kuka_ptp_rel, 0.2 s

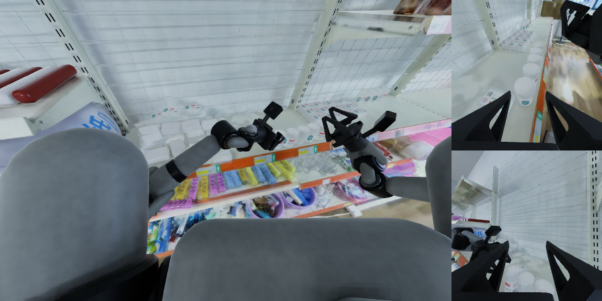R joints -34 82 -71 -104 105 -73 -64, 462 -278 182, 58 65 48, 74 -67 2, 68. L joints -20 26 -44 -128 33 44 -2, 480 -134 86, 45 -81 -38, -87 -49 1, 63. Torso joints 708. Base. Camera 64 62 434, 69 -1 -72, -1 -100 1

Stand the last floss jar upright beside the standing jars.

R: GRIP(68.5)
L: PTP_REL {A1 -0.79, A2 0.86, A3 1.90, A4 -3.18, A5 2.57, A6 2.23, A7 0.84}
L: GRIP(64.5)
